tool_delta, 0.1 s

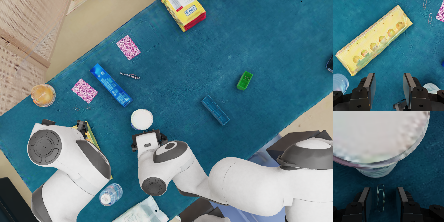R -72 1201 28, -10 88 47, 98 -1 22, 28. L -258 946 -5, -6 100 1, 27 0 96, 32. Camera 1224, -1 100 10, 100 1 0

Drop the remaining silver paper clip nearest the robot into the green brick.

R499497504501499500472 L500500500500500500501
